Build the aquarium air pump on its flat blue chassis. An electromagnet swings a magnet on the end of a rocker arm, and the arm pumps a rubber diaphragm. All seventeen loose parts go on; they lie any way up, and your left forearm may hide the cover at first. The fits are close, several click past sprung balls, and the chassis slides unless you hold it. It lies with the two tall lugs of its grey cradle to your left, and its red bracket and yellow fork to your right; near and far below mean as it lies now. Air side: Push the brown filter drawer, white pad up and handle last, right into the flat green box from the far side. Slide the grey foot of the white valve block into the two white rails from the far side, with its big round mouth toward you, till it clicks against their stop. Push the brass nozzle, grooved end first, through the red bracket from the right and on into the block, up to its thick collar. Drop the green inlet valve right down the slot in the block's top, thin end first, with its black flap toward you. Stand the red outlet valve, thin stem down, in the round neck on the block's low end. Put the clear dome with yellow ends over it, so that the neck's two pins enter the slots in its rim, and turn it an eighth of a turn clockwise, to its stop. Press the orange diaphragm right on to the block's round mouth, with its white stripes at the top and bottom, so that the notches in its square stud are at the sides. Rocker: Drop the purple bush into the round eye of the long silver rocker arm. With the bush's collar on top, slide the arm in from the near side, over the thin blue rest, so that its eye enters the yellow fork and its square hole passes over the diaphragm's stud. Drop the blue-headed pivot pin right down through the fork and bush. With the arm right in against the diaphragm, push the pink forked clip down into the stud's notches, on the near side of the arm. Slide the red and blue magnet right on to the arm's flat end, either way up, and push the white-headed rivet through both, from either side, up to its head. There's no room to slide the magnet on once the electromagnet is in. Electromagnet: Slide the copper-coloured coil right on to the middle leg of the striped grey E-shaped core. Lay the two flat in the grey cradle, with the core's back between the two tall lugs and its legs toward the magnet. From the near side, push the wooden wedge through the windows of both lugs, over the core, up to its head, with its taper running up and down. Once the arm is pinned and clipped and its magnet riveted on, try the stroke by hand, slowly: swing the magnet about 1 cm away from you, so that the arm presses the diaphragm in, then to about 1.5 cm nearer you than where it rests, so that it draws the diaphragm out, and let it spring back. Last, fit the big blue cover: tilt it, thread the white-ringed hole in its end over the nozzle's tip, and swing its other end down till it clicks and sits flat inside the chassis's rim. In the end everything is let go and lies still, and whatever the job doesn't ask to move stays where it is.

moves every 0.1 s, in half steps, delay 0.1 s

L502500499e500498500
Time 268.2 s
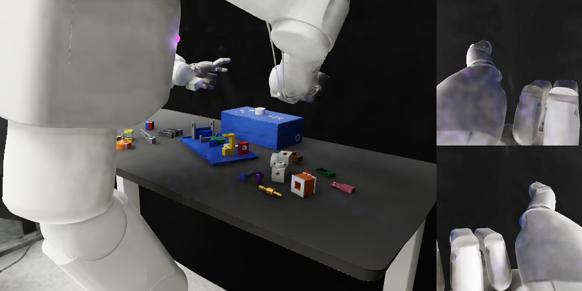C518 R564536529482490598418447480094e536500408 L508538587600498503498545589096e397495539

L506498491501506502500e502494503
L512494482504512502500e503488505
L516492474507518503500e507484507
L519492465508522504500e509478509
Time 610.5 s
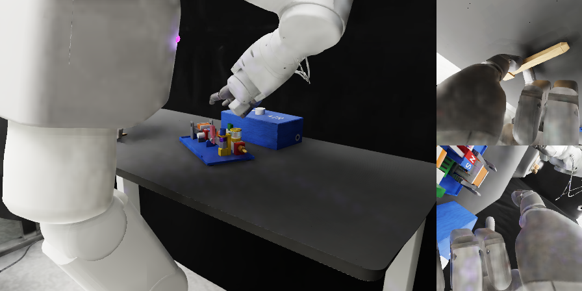C518 R500558519430555545435476428046e538496407 L413588538493599486589500454007e381468545

L501476502
L501476502
L501474502
L501476502
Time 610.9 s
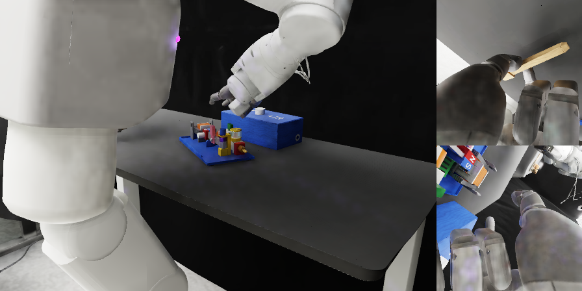C518 R500558519430555545435476428046e538496407 L413583538493599486589500454007e378464544

L501488502
Le508496501
Le511498502
hold
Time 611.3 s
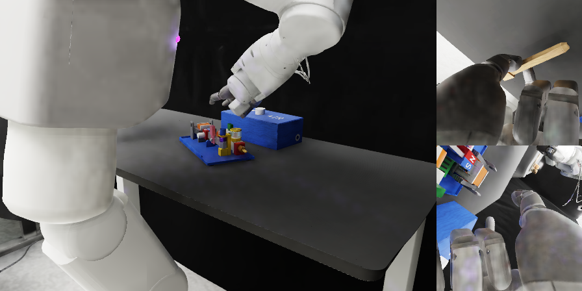C518 R500558519430555545435476428046e538496407 L413580538493599486589500454007e378462544

hold
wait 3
R498496497501500504500e499502496
R495486486501504519500e498504480
R494474475504510537500e497508461
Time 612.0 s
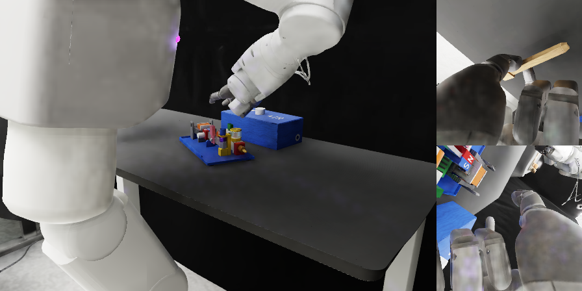C518 R500556518427550547435472429046e538496404 L413580538493599486589500455007e378462544

R500462466506514547500e495508447
R508454463508516550500e493506441
R519448465511518551500e490502441
R527450466511518544500e491498445
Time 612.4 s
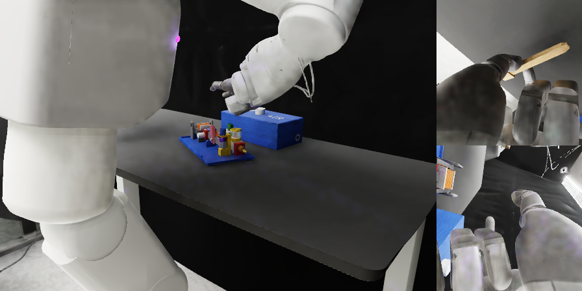C518 R501547511420521557441455433046e537497395 L413580538493599486589500455007e378462544

R526460472509516533500e493496456
R517478483507510520500e496496476
R507494493502504506500e499498491
hold
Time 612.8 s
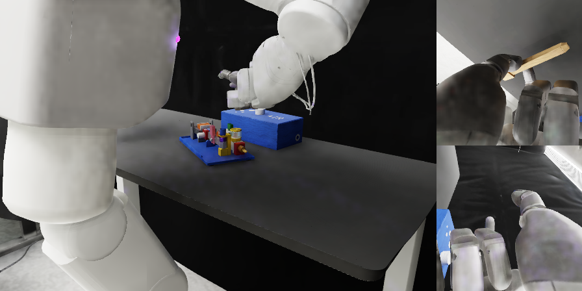C518 R505540507424501565445447436046e536497387 L413580538493599486589500455007e378462544

hold
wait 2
L505500497499498498496e500502500
L518500490497494495496e500506500
L535500483493488493496e501512502
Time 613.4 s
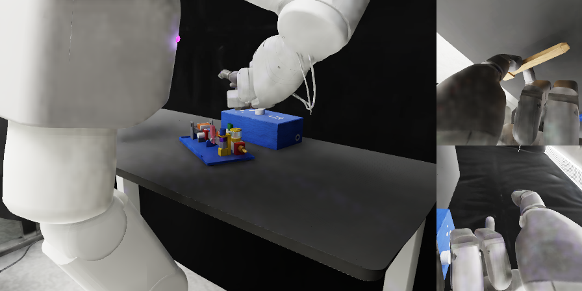C518 R505540506424501565445446436046e536497387 L415580537495599485590498457007e378462544

L552500476488482494496e503516500
L565500467485476493496e504520502
L574498460483472493496e503524500
L583492459477466492496e503528500
